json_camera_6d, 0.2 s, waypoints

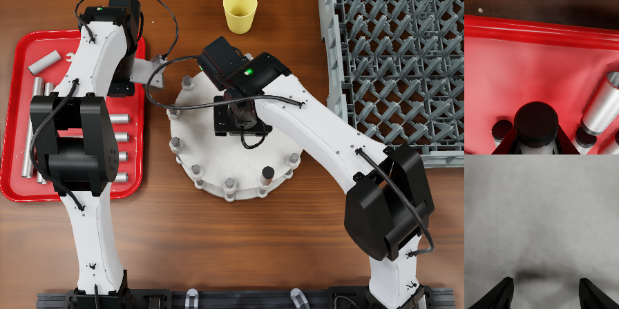R 12 -54 853, -8 20 98, 100 1 8, 47. L -257 -142 950, -31 30 90, 12 95 -28, 22. Camera 915, 0 -30 -95
{"right": {"position": [0.012, -0.054, 0.853], "rotation": [-0.008, -0.981, 0.195, 0.996, 0.008, 0.084], "gripper": 0.047}, "left": {"position": [-0.257, -0.142, 0.950], "rotation": [0.943, -0.020, 0.332, 0.119, 0.953, -0.279], "gripper": 0.022}}

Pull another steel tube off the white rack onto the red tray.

{"right": {"position": [0.020, -0.038, 0.876], "rotation": [-0.013, -0.967, 0.253, 0.999, -0.004, 0.038], "gripper": 0.048}, "left": {"position": [-0.257, -0.125, 0.971], "rotation": [0.945, 0.010, 0.328, 0.102, 0.941, -0.324], "gripper": 0.015}}
